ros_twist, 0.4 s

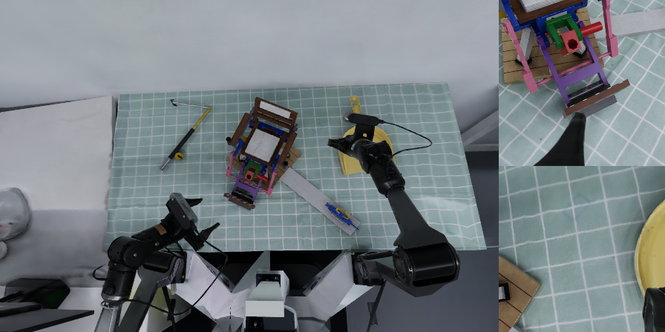R 352 -247 167, 49 5 -87, -12 -98 -12, 0. L 125 158 243, 46 -61 -64, -80 -60 -1, 76. Camera 0 -11 1062, 30 6 -95, 1 -100 -6

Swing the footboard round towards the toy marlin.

right_twist: {linear: {x: 0.034, y: -0.041, z: -0.120}, angular: {x: -0.07, y: 0.37, z: -0.14}}
right_gripper: {position: 0.000}
left_twist: {linear: {x: 0.000, y: 0.000, z: 0.000}, angular: {x: 0.00, y: 0.00, z: 0.00}}
left_gripper: {position: 0.076}
